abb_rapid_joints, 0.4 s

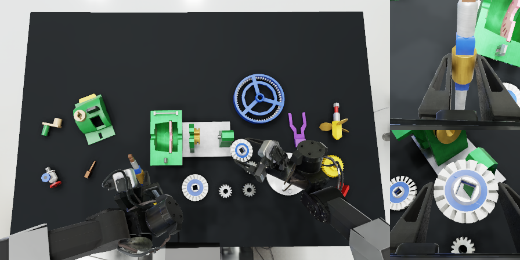R joints 18 83 -48 -17 33 -24, 365 -129 141, 41 77 -49, 84 -53 -14, 63. L joints -68 89 -71 42 64 -69, 295 146 170, 65 15 -75, 28 -96 6, 22. Camera 325 3 853, 14 0 -99, 0 -100 0
T_ROB_R: MoveAbsJ [18.5,83.1,-48.4,-17.2,32.6,-24.5], vmax, fine, tool0;
T_ROB_R: g_MoveTo 63.4;
T_ROB_L: MoveAbsJ [-68.2,88.7,-70.9,41.7,64.1,-68.9], vmax, fine, tool0;
T_ROB_L: g_MoveTo 21.9;

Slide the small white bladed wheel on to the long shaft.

T_ROB_R: MoveAbsJ [25.7,83.6,-55.0,-13.0,33.8,-22.3], vmax, fine, tool0;
T_ROB_R: g_MoveTo 22.1;
T_ROB_L: MoveAbsJ [-70.9,84.3,-64.7,32.2,67.7,-56.6], vmax, fine, tool0;
T_ROB_L: g_MoveTo 0.0;
